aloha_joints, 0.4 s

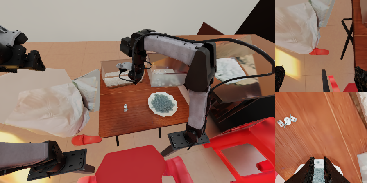R joints 37 115 107 -79 0 -26, 311 -68 151, 4 4 -100, 89 -45 2, 16. L joints 11 77 98 -85 7 11, 273 348 306, 44 -2 -90, -3 -100 1, 94. Camera -104 28 577, 62 -17 -77, -19 -98 7
[0.198, 1.350, 1.709, -1.482, 0.116, 0.196, 1.00, 0.653, 2.001, 1.874, -1.385, -0.002, -0.455, 0.17]

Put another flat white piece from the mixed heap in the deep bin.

[0.198, 1.350, 1.709, -1.482, 0.116, 0.196, 1.00, 0.506, 1.945, 1.903, -1.462, -0.005, -0.365, 0.13]
